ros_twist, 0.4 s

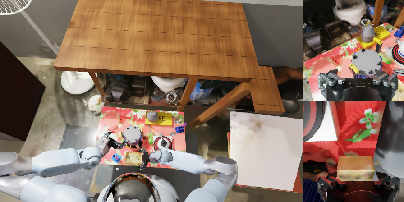R 263 56 19, 0 62 -79, -100 1 0, 103. L 374 176 214, 59 -28 -76, -52 -85 -9, 101. Camera 75 -31 1362, 45 1 -89, 6 -100 2

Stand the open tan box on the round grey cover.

right_twist: {linear: {x: -0.001, y: 0.000, z: 0.024}, angular: {x: 0.01, y: 0.01, z: -0.01}}
right_gripper: {position: 0.053}
left_twist: {linear: {x: -0.023, y: -0.004, z: 0.042}, angular: {x: 0.14, y: -0.66, z: -1.14}}
left_gripper: {position: 0.103}
